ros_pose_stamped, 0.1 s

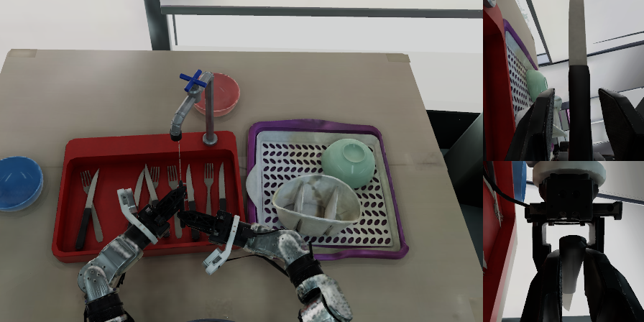R 348 65 137, 27 96 11, -21 -5 98, 16. L 393 71 148, 74 -66 11, -20 -7 98, 35. Camera 12 2 885, 52 -6 -85, -3 -100 6
right_pose: {position: {x: 0.3480, y: 0.0653, z: 0.1371}, orientation: {x: 0.029, y: 0.666, z: 0.725, w: 0.174}}
right_gripper: {position: 0.0165}
left_pose: {position: {x: 0.3932, y: 0.0713, z: 0.1479}, orientation: {x: 0.633, y: 0.214, z: 0.367, w: 0.647}}
left_gripper: {position: 0.0345}

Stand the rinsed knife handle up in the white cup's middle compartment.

right_pose: {position: {x: 0.3476, y: 0.0654, z: 0.1372}, orientation: {x: 0.029, y: 0.666, z: 0.725, w: 0.174}}
right_gripper: {position: 0.0000}
left_pose: {position: {x: 0.3951, y: 0.0742, z: 0.1479}, orientation: {x: 0.632, y: 0.219, z: 0.374, w: 0.643}}
left_gripper: {position: 0.0358}
